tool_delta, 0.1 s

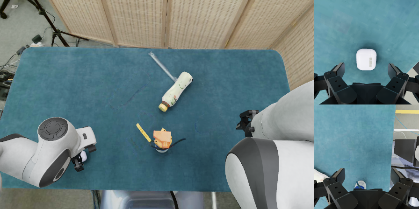R 239 538 95, 2 100 1, -1 1 -100, 85. L -324 800 95, -18 98 -9, 44 0 -90, 82. Camera 855, 0 93 37, 100 0 0

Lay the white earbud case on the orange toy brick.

L500500520500500500486
